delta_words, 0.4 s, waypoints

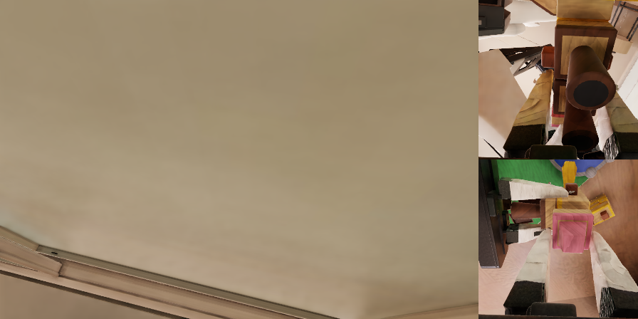R 79 738 355, 7 100 0, -78 6 62, 30. L 91 789 346, -76 16 63, -59 22 -77, 31. Camera 952, 0 89 46, 100 0 0

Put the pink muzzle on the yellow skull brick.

R left 1 down 3 cw 1 close 30 L right 0 close 31
